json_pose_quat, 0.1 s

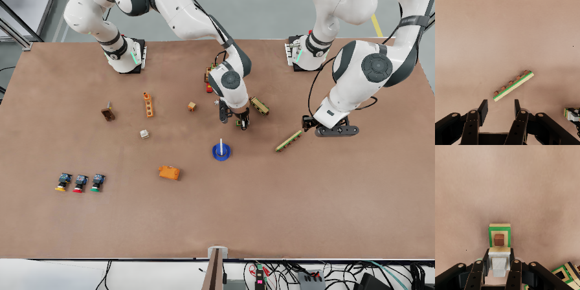R 382 148 21, 0 25 -97, -100 -4 -1, 32. L 502 388 203, 0 -1 -100, 2 -100 1, 46. Camera 826 28 928, -33 -2 -94, 0 100 -2
{"right": {"position": [0.382, 0.148, 0.021], "rotation": [0.091, -0.714, 0.688, 0.089], "gripper": 0.032}, "left": {"position": [0.502, 0.388, 0.203], "rotation": [0.003, 1.000, 0.010, -0.001], "gripper": 0.046}}

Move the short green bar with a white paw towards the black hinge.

{"right": {"gripper": 0.004}, "left": {"gripper": 0.045}}
